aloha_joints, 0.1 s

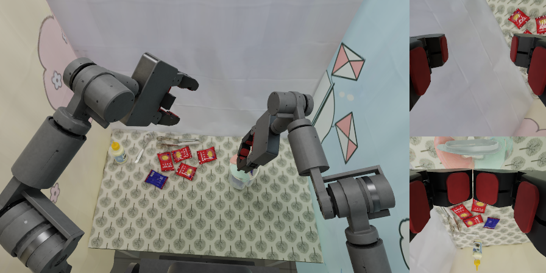R joints 27 108 77 24 -145 -86 -71, 523 -114 221, 5 28 -96, -99 14 -1, 2. L joints -81 106 -122 46 -4 82 85, 574 115 535, 50 -29 -82, -65 50 -57, 106. Camera 37 11 1261, 49 3 -87, 6 -100 0
[-1.407, 1.851, -2.131, 0.807, -0.068, 1.423, 1.486, 1.00, 0.466, 1.884, 1.335, 0.422, -2.525, -1.507, -1.248, 0.02]

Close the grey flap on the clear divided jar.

[-1.412, 1.851, -2.135, 0.811, -0.072, 1.418, 1.484, 1.00, 0.459, 1.884, 1.343, 0.454, -2.508, -1.469, -1.267, 0.00]
